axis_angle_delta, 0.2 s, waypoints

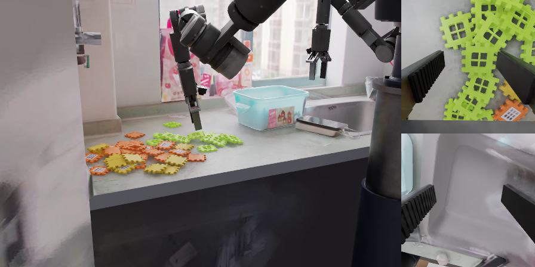R 466 -414 138, -1 4 -100, -4 -100 -4, 75. L 580 162 48, -9 -18 -98, -78 62 -4, 66. Camera -306 1113 409, 65 -71 -29, -74 -67 0

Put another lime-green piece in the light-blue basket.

right position: 0.0 0.0 0.0
left position: 0.0 1.1 -0.5; rotation: 0.18 0.08 -0.98 2.1; gripper: 6.8
